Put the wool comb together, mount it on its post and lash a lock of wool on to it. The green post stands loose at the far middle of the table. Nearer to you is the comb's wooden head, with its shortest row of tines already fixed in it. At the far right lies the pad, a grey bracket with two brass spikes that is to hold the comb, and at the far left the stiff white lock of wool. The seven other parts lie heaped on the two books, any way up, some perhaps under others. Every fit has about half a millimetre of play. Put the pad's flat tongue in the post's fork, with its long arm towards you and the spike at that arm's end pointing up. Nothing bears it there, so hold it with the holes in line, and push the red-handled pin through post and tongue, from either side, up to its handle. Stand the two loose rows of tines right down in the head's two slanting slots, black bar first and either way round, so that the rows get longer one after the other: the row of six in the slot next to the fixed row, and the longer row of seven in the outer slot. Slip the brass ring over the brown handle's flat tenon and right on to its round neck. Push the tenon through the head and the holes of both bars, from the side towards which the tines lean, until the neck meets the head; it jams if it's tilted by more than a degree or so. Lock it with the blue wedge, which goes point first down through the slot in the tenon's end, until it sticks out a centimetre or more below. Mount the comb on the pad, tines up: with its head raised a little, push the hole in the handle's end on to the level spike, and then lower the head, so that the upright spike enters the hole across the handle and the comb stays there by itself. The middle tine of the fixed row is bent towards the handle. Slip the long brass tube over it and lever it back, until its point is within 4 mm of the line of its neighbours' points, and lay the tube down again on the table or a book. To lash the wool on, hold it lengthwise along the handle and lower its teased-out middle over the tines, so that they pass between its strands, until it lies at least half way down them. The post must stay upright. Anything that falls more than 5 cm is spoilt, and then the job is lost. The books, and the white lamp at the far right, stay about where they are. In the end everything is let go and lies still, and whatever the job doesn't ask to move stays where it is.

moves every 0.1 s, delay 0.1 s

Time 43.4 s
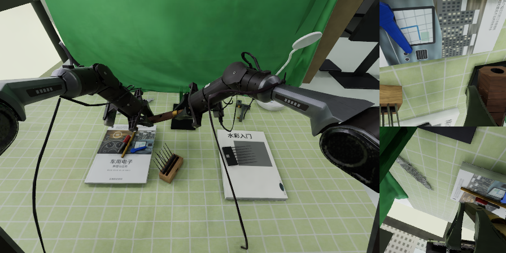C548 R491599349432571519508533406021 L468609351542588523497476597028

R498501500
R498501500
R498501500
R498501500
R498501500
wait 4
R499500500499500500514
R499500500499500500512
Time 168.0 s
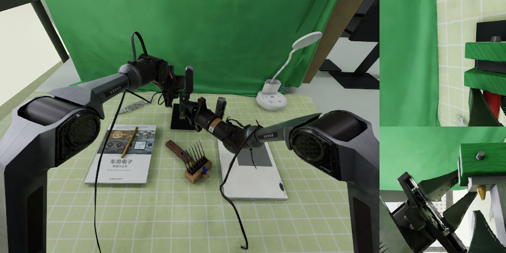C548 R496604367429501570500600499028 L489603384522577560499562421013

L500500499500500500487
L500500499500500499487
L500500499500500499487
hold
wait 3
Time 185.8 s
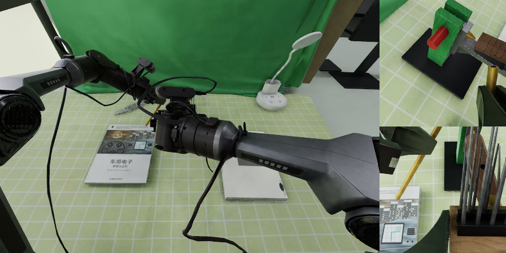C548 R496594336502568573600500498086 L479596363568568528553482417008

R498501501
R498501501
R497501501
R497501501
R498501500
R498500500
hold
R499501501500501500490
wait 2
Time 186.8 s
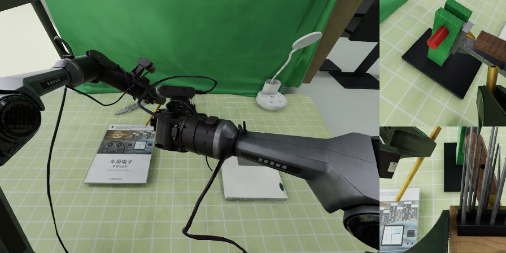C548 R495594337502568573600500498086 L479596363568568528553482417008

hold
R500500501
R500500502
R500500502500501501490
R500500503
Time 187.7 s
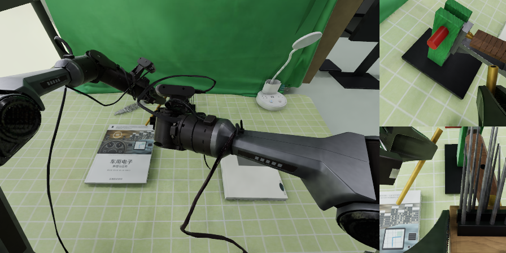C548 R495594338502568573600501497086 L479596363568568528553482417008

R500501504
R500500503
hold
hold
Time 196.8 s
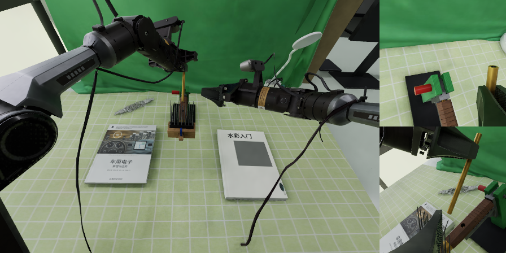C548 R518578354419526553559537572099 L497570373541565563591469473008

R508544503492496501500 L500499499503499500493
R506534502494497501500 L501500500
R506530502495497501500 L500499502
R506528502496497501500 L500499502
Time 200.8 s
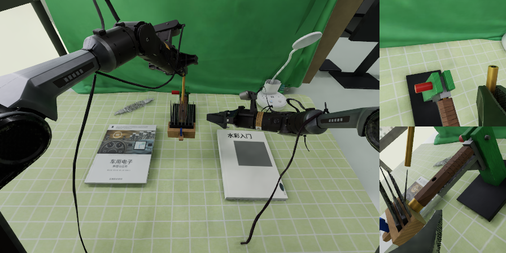C548 R523604355415531543553552567099 L497572372540565564591470472008

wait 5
L500501500
L500502499
hold
hold
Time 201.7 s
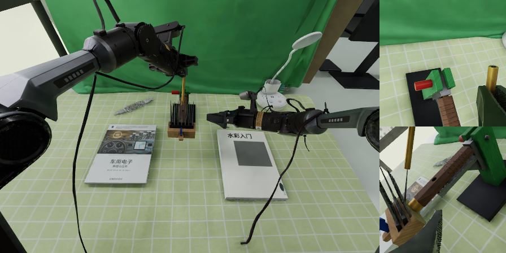C548 R523604355415531543553552567099 L497573371540566563592470473008

L501499500500500500493
L501498500
L501498500
hold
L501499499
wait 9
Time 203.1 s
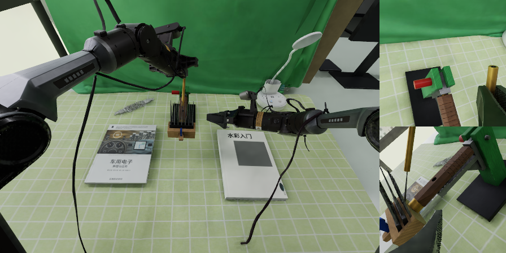C548 R523604355415531543553552567099 L497573371540566563591470473008

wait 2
L500502499499500501493
L500502498
L500503497
L499503496501498502493
L498502495503496502493
L498501494504494503493
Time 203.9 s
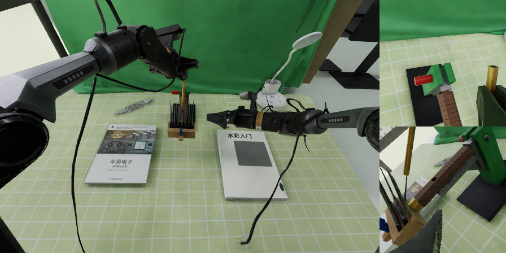C548 R523604355415531543553552567099 L497574369538567564592472474008

L498501494504493504493
L498504493503492506493
L499507492501492507493
L499508491501493507493
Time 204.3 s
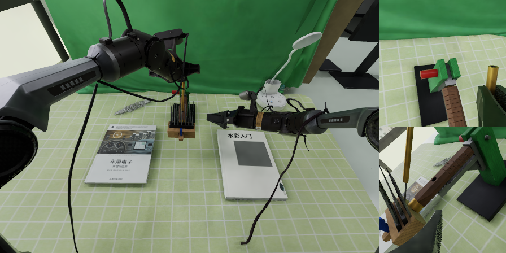C548 R523604355415531543553552567099 L497575367529567569596479480008

L498509491500493508493
L498509490500492507493
L497507490501492507493
L497503491503493506493
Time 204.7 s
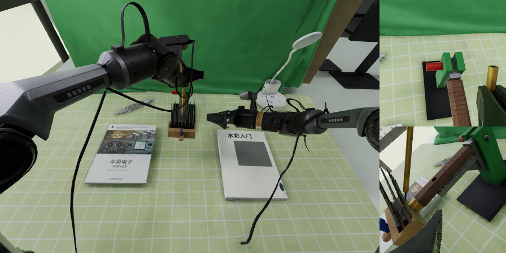C548 R523604355415531543553552567099 L497577364520567571598486486008

L497499492506494505493
L497496493507494505493
L498494493508494505493
L498493493508494504493
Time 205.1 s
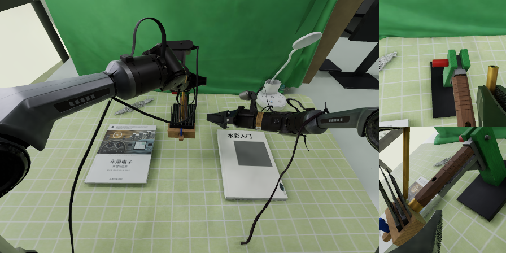C548 R523604355415531543553552567099 L496577361510563577599494492008

L497493493508494504493
L497493493508493504493
L497493492508493504493
L497493492509493503493
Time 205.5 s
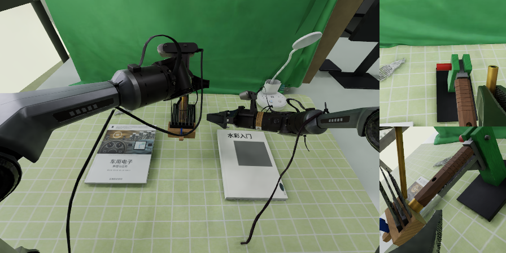C548 R523604355415531543553552567099 L496575359504555583600499497008

L497494492509493503493
L496494491509494502493
L495493491510495502493
L496493490510496501493
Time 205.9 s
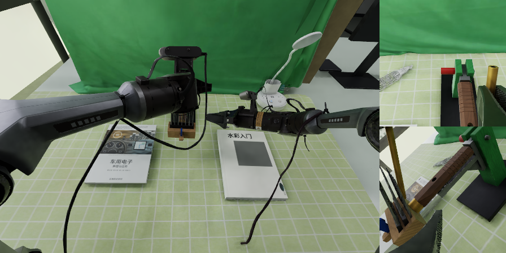C548 R523604355415531543553552567099 L496574357499547588600501501008

L497493490511497500493
L497493490511497500493
L497493490511497500493
L497493492510498500493
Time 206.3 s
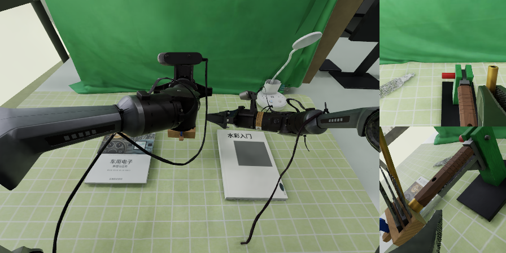C548 R523604355415531543553552567099 L496572354498538593600501502008

L497494492509498500493
L497494497505498500493
L497493502501498500493
L497490505
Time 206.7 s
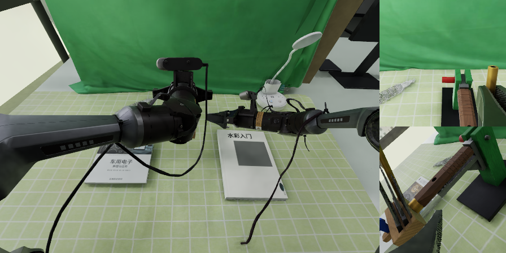C548 R523604355415531543553552567099 L496571352498531595600501502008

L497486506
L497483507
L497482508
L497483508
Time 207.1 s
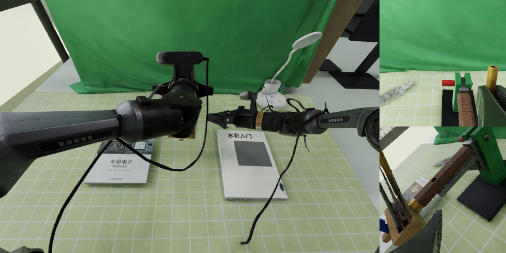C548 R523604355415531543553552567099 L496568354498532595600501502008

L497485507
L497490505
L497494504
L497496503
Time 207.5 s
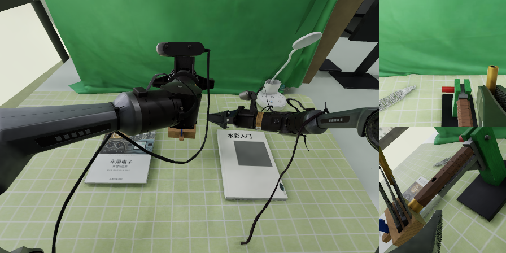C548 R523604355415531543553552567099 L496565355498532595600501502008

L497496503
L497496503
L497496503
L497498502
L497500502
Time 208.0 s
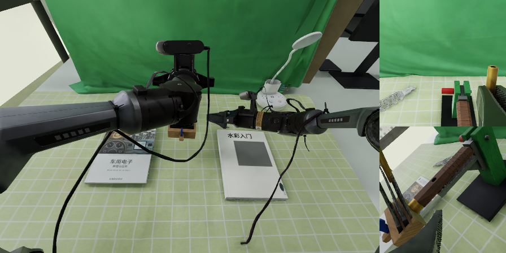C548 R523604355415531543553552567099 L496564355498531595600500502008

L497501501
L497500501
L498501501
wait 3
L499500499
L499499499
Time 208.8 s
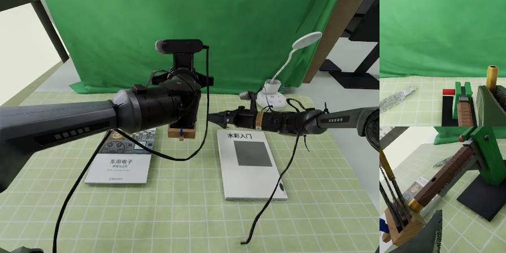C548 R523604355415531543553552567099 L496564355497531595600500503008

L500498498
L500497498
L501496498
L501496497
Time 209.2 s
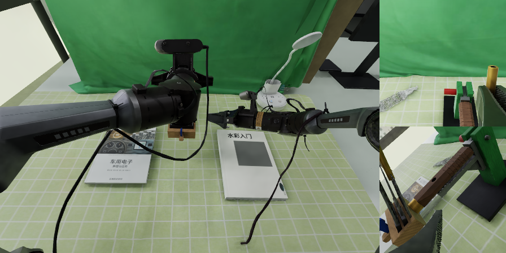C548 R523604355415531543553552567099 L495564355496532595600501504008

L501496497
L501497497
L501496498
L501495498
L501494498501501499493
L500493498
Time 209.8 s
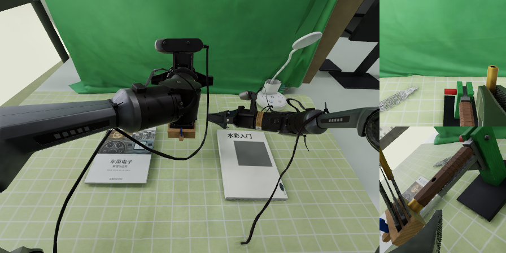C548 R523604355415531543553552567099 L495563355496532595600501504008

L500492499502500498493
L500491499
L499491500
L499489500
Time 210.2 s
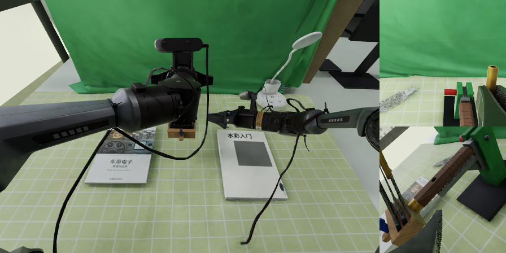C548 R523604355415531543553552567099 L495563355496531595600500504008

L498487500503500497493
L497484501503499496493
L497484501503499496493
L497484502503499497493
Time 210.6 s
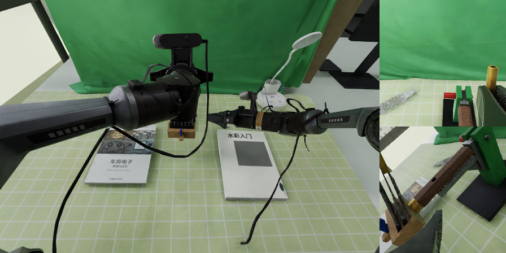C548 R523604355415531543553552567099 L495559356497529596600498504008

L497489502502500498493
L498494501
L498497501
L500497500
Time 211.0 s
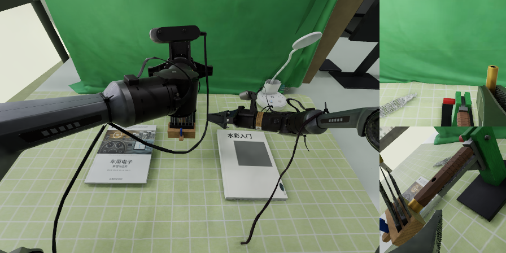C548 R523604355415531543553552567099 L494557356496528596600496505008

L500498500
L500498500
hold
hold
hold
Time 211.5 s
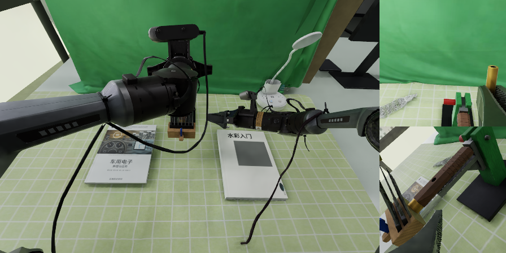C548 R523604355415531543553552567099 L494557356496528596600496505008

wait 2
L497499502500499499493
L493498504499497499493
L483495509497494497493
L476492514494492495493
L468499516490490494493
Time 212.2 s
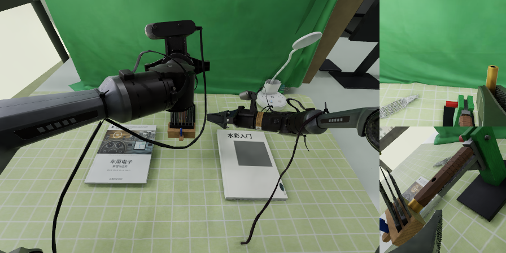C548 R523604355415531543553552567099 L491554358494530595599493509008

L462506517487489495493
L471510511489492497493
L475522506487493500493
L478533503484494501493
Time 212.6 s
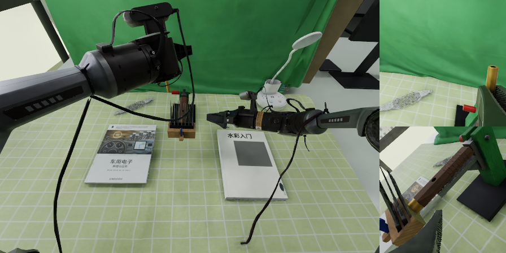C548 R523604355415531543553552567099 L479555363485540590597489520008

L479534503484495501493
L477539501483495501493
L477541499482495501493
L480539498483496501493
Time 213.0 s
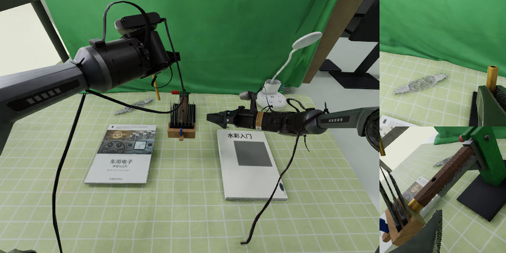C548 R523604355415531543553552567099 L470564363480554582596493528008

L480543495481497500493
L479545493479497499493
L482541493482498499493
L483543490480498498493
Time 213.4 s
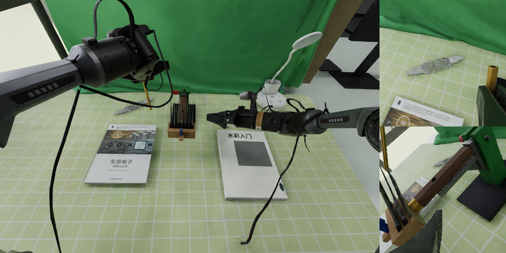C548 R523604355415531543553552567099 L463574362478568570595497532008

L483545488479498497493
L487539489482499497493
L487540487481499495493
L486543484479500493493
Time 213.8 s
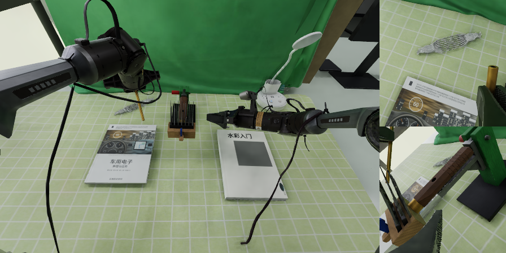C548 R523604355415531543553552567099 L457583359480579557594499535008

L487548479476500492493
L489551476476501492493
L494542479481501494493
L497541477482501495493
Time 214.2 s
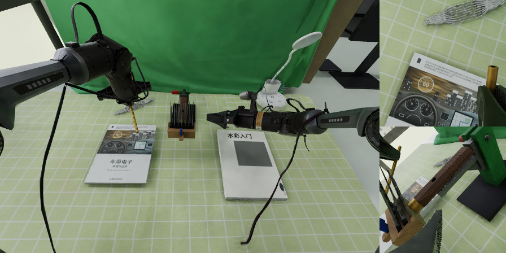C548 R523604355415531543553552567099 L452595354487591539593498536008

L497542475481501495493
L497542474481501495493
L498544473481501495493
L499542474483500495493
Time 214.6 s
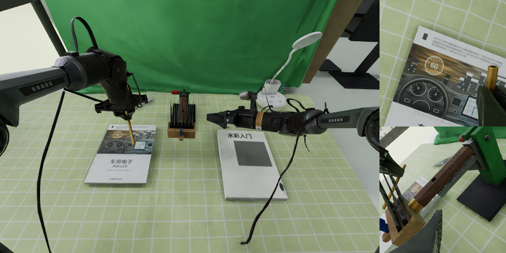C548 R523604355415531543553552567099 L450606347491597524593500536008

L500538476484500495493
L501534481488500496493
L502530487491500497493
L503526491494500497493
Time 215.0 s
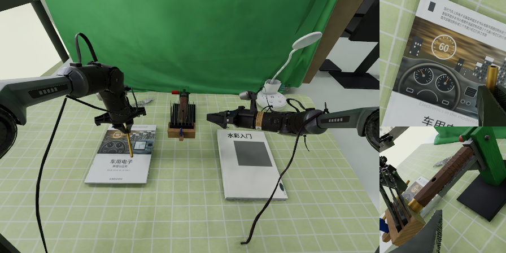C548 R523604355415531543553552567099 L449615341495599512593501536008

L504523494495500497493
L504518495496500498493
L504516496497500498493
L504516496
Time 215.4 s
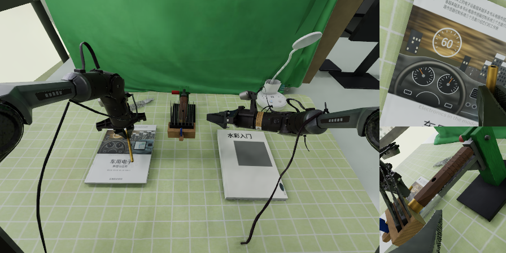C548 R523604355415531543553552567099 L449619341496599510593500536008

L504517497
L504518497
L503516497
L503514496
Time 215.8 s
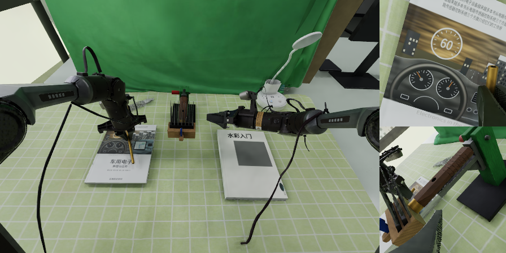C548 R523604355415531543553552567099 L449621341496599510593500536008

L503512496
L503510496
L503509496497500499514
L503509496497500499514
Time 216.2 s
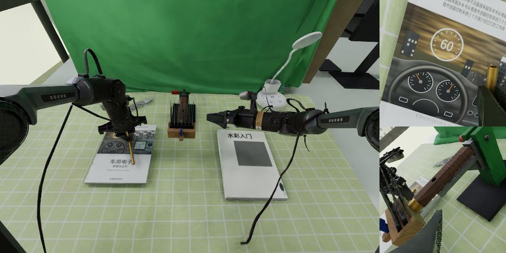C548 R523604355415531543553552567099 L449622341496599510593500536009

L503509496497500499511
L503507496
L502505497
L501503499
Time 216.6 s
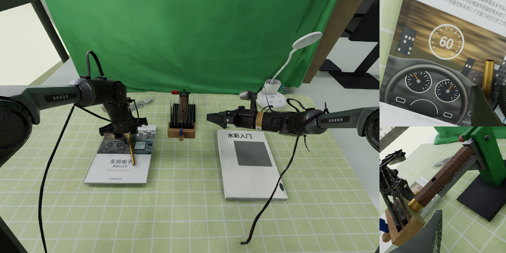C548 R523604355415531543553552567099 L449624340497600508593500536021

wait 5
L500494499
L501489499
L501478498500499500500
L501467499501498499500
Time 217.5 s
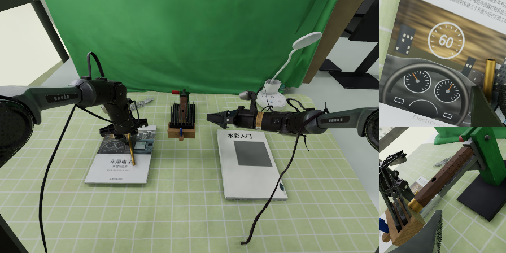C548 R523604355415531543553552567099 L450624340497600507593500536021

L501467503501493496540
L501473508501488493540
L499484512500482491528
L497489514500479489509
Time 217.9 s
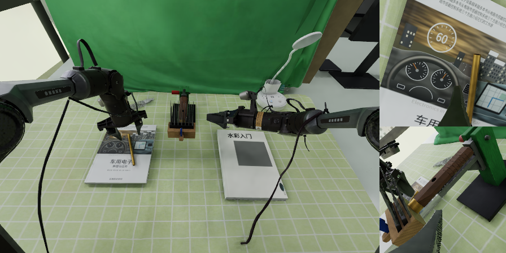C548 R523604355415531543553552567099 L450616342502600509589494544061

L496494516499477489500
L496497517498477488500
L496497517498477488500
L496497517498478488500
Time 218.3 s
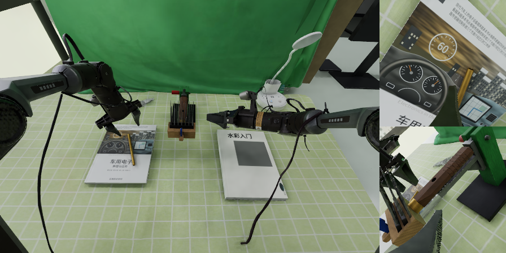C548 R523604355415531543553552567099 L448615348512599510574484566063

L495496517498478488500
L494496518498478488500
L493496518497478487500
L492496518497478487500
